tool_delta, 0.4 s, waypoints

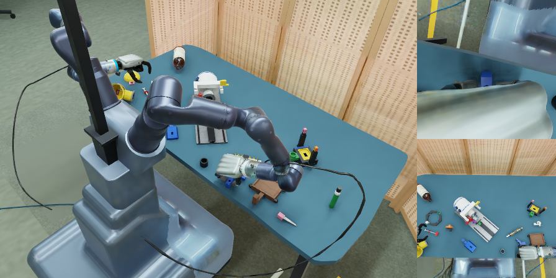R 94 977 797, -1 100 0, -87 -1 49, 25, tips -10 92 118, -27 114 147, -30 77 98, -43 78 81, -58 81 72. L -282 866 1321, 58 82 -5, 57 -35 75, 56, tips -2 84 128, 14 127 150, 17 78 90, 32 83 76, 51 85 69. Camera 994, 1 69 72, 100 -1 0

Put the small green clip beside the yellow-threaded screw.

R491507465500500501499t500500499i500499500r500500500 L499500500500500500504t500501499i500499500
